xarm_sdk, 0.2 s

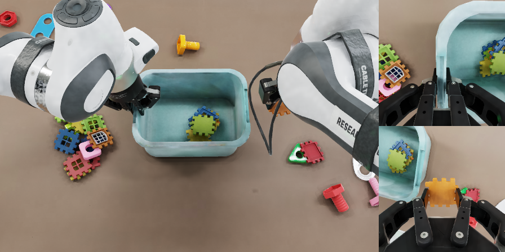R 495 -172 172, -2 11 -99, 31 -94 -11, 50. L 489 130 101, 1 -12 -99, 7 -99 12, 14. Camera 150 0 856, 38 2 -93, 6 -100 1
right.set_servo_cartesian([494.7, -172.5, 171.9, -173.8, -1.0, 18.2])
right.set_gripper_position(483)
left.set_servo_cartesian([489.1, 129.8, 100.7, 173.1, -0.3, 4.0])
left.set_gripper_position(139)

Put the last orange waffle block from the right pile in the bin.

right.set_servo_cartesian([502.5, -137.8, 170.1, -177.1, -1.1, 31.2])
right.set_gripper_position(346)
left.set_servo_cartesian([489.1, 129.9, 100.8, 173.1, -0.3, 4.0])
left.set_gripper_position(1)
